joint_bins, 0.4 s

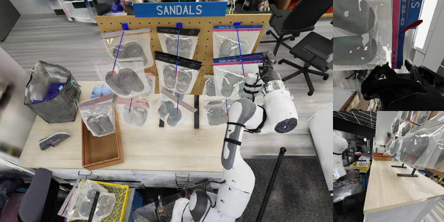R joints 60 -21 -95 -65 13 144 52, 451 -562 796, 90 -40 -15, 15 -2 99, 59. Camera 10 -1 1447, 48 -12 -87, -35 -94 -6

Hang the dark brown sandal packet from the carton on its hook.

90 131 160 112 136 130 123 171
